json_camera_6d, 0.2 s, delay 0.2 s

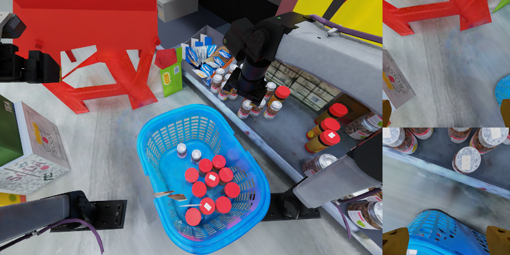R 167 -103 519, 10 27 96, 85 48 -22, 66. L -361 -116 354, -4 2 100, 100 -1 4, 93. Camera 694, 2 -49 -87
{"right": {"position": [0.167, -0.103, 0.519], "rotation": [0.523, -0.834, 0.177, 0.846, 0.483, -0.223], "gripper": 0.066}, "left": {"position": [-0.361, -0.116, 0.354], "rotation": [-0.009, -1.000, 0.021, 0.999, -0.008, 0.039], "gripper": 0.093}}

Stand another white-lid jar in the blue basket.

{"right": {"position": [0.216, -0.118, 0.562], "rotation": [0.672, -0.730, 0.128, 0.726, 0.613, -0.313], "gripper": 0.066}, "left": {"position": [-0.361, -0.116, 0.354], "rotation": [-0.009, -1.000, 0.021, 0.999, -0.008, 0.039], "gripper": 0.093}}
